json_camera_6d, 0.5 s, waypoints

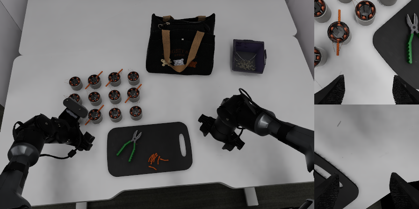R 185 108 835, -1 44 90, 77 57 -27, 62. L -226 90 817, 24 14 96, 81 52 -28, 57. Camera 897, -1 -44 -90
{"right": {"position": [0.185, 0.108, 0.835], "rotation": [0.632, -0.695, 0.343, 0.775, 0.572, -0.271], "gripper": 0.062}, "left": {"position": [-0.226, 0.090, 0.817], "rotation": [0.542, -0.840, -0.010, 0.806, 0.523, -0.279], "gripper": 0.057}}

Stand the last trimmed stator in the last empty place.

{"right": {"position": [0.185, 0.108, 0.834], "rotation": [0.638, -0.693, 0.334, 0.770, 0.573, -0.281], "gripper": 0.063}, "left": {"position": [-0.228, 0.107, 0.803], "rotation": [0.553, -0.833, 0.000, 0.803, 0.532, -0.269], "gripper": 0.057}}
